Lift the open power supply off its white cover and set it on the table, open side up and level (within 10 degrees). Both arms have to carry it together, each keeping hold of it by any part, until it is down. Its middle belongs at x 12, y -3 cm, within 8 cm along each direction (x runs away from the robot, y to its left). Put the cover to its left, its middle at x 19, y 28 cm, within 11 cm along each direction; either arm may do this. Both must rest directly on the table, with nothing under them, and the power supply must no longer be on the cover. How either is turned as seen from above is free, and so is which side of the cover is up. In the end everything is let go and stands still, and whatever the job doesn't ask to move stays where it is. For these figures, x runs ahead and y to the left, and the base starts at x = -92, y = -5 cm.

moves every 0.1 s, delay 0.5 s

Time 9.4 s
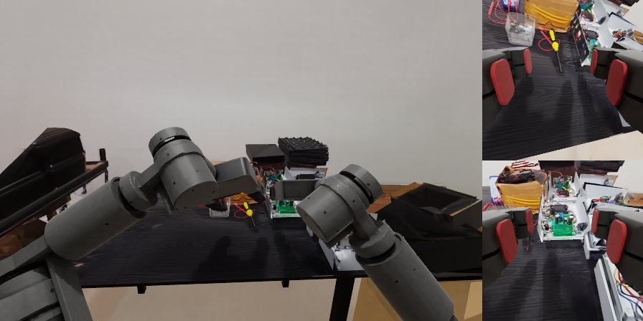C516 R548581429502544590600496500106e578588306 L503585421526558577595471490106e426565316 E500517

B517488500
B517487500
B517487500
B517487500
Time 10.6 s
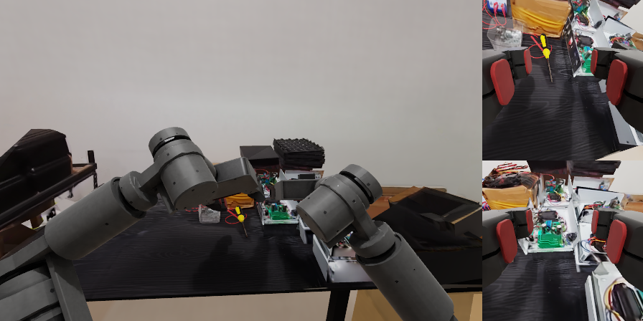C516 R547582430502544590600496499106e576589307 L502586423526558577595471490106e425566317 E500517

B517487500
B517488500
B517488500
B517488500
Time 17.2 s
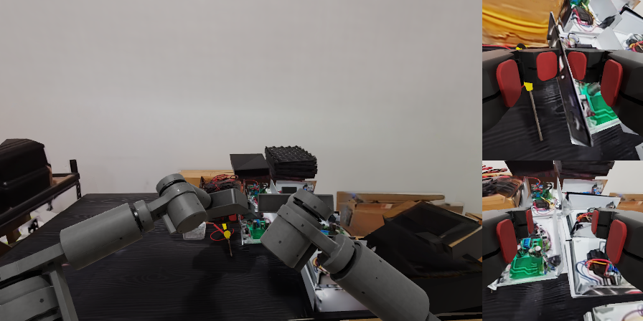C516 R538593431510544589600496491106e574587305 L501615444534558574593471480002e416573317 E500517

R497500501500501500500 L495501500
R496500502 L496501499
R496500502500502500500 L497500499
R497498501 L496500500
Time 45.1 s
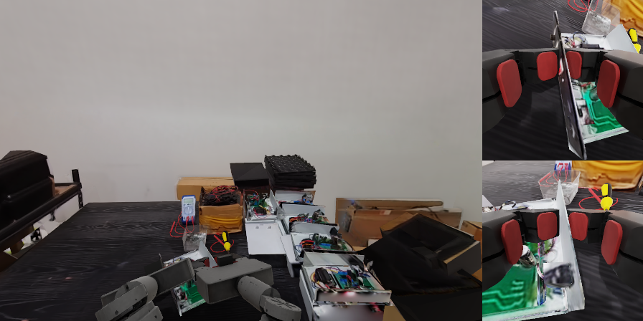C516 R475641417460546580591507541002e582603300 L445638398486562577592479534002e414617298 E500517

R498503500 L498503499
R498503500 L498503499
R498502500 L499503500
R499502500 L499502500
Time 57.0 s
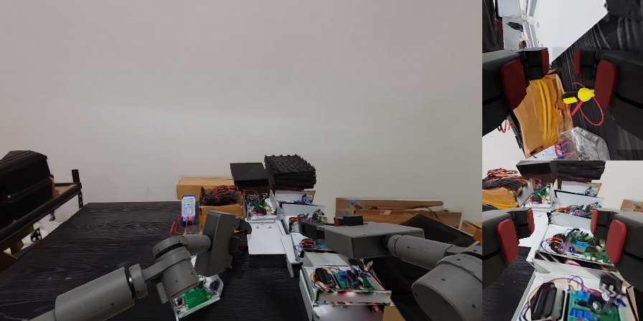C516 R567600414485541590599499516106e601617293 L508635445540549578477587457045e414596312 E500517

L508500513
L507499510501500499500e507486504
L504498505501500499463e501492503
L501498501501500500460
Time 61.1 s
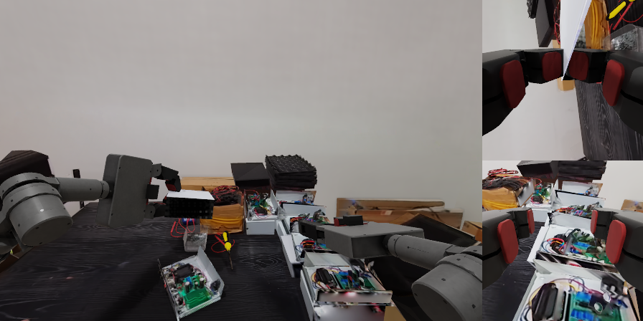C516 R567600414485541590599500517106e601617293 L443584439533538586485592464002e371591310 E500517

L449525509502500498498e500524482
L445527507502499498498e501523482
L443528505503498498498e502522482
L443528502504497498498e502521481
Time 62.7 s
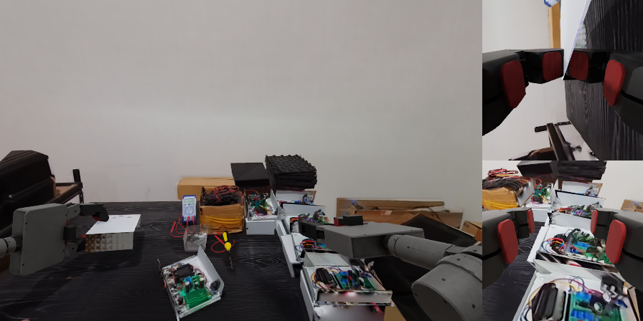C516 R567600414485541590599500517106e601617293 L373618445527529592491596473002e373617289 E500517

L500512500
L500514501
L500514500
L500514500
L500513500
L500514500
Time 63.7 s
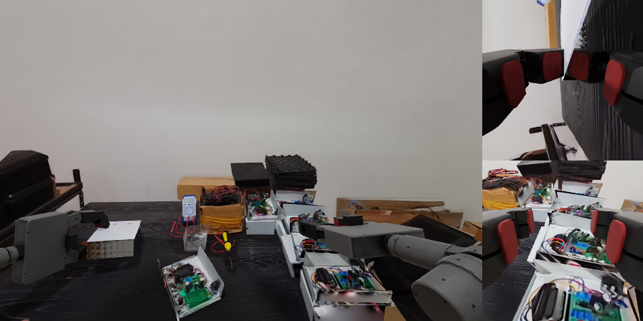C516 R567600414485541590599500517106e601617293 L373627446527529592491596473002e374619287 E500517

L500509500500499500515
L500505500500499500515
L500505500500500500528
L500503500500500500508
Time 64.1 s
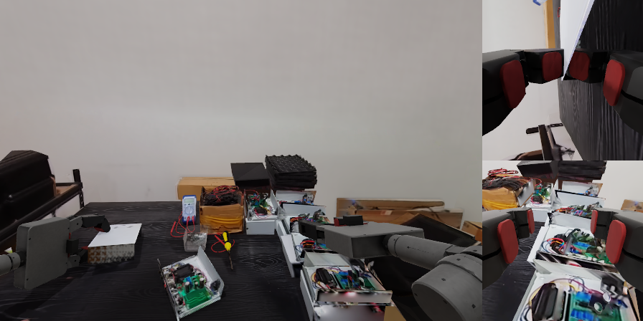C516 R567600414485541590599500517106e601617293 L373630446527528592491596474002e374621285 E500517

L500501500500500500513
L500502500500500501532
L500502500
L500502499500500500509
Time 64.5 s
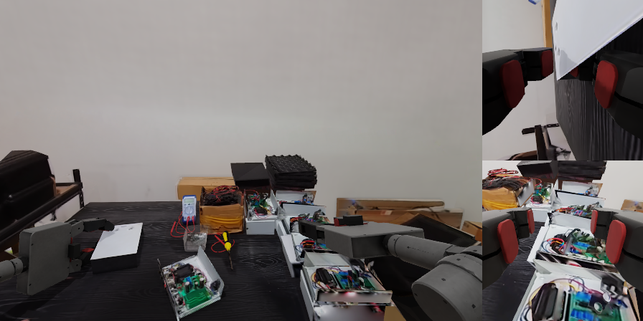C516 R567600414485541590599500517106e601617293 L374634446526528592492596473029e375622284 E500517

L495501496
L490500494500500500507
L489501493
L490500494
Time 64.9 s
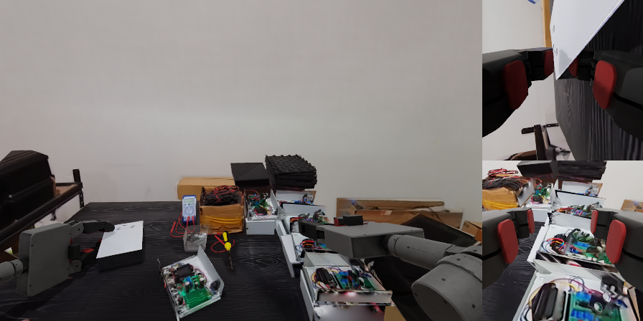C516 R567600414485541590599500517106e601617293 L374635446526528592492596473046e375622284 E500517

L491500494500501501512
L489499493
L487498493500500500506
L488499492
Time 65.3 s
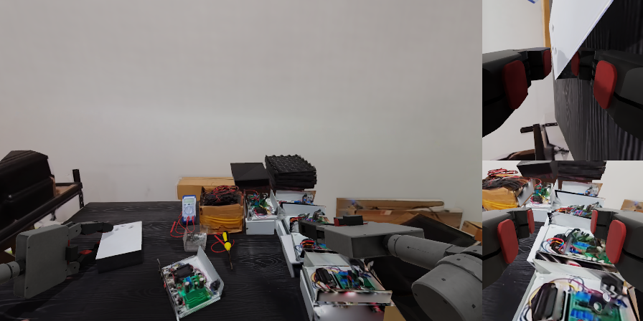C516 R567600414485541590599500517106e601617293 L372635444526528592493596473037e374622283 E500517

L488498492
L488499492500500501512
L489498494
L485482492
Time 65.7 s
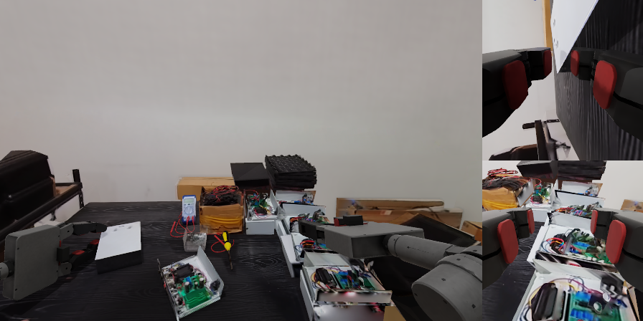C516 R567600414485541590599500517106e601617293 L366634442527528592492596474045e371621282 E500517

L481464489
L485464491500500500517
L491472494500500500533
L494476496500500500527
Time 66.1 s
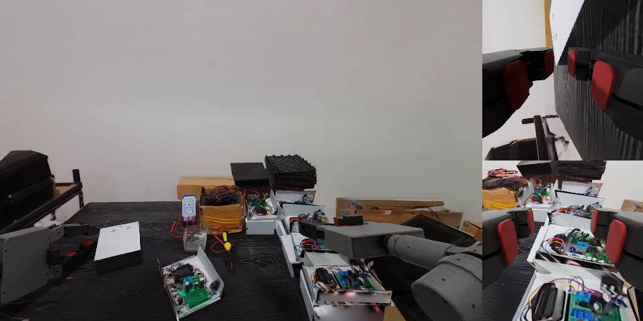C516 R567600414485541590599500517106e601617293 L362634439526528592492596473038e368621280 E500517

L495478496500500501520
L495477497500500501529
L495477497500500500521
L497487498500500500507
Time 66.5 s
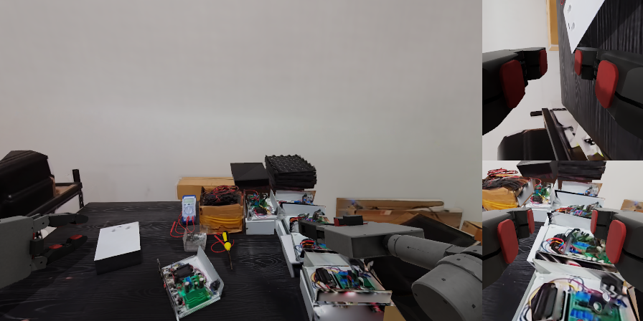C516 R567600414485541590599500517106e601617293 L355620435526528593492596473065e362617280 E500517

L499496499
hold
hold
hold
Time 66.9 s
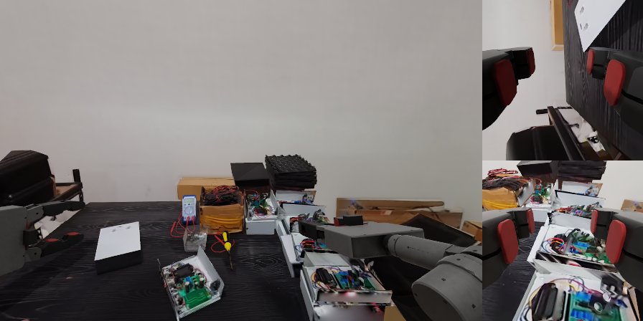C516 R567600414485541590599500517106e601617293 L354611434526528592493596473106e359615282 E500517

hold
hold
hold
hold
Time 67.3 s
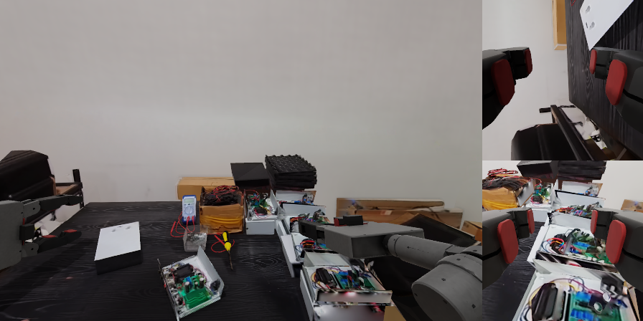C516 R567600414485541590599500517106e601617293 L353609434526527593493596474106e358613282 E500517

hold
hold
hold
hold
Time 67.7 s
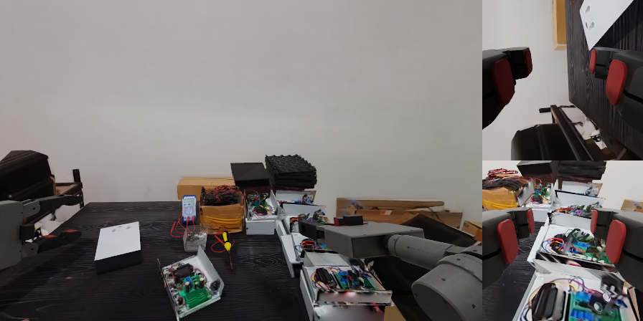C516 R567600414485541590599500517106e601617293 L353610434526527593492596474106e358613282 E500517

hold
hold
hold
hold
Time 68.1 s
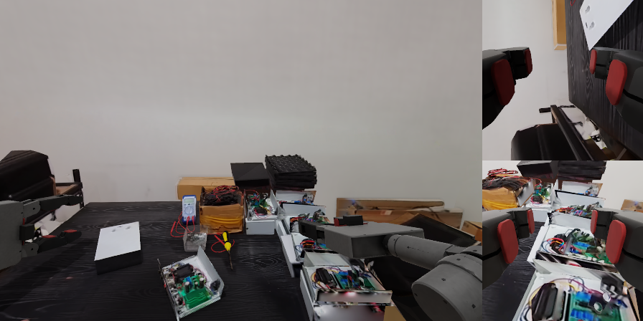C516 R567600414485541590599500517106e601617293 L353610434526527593492596474106e358613282 E500517

done
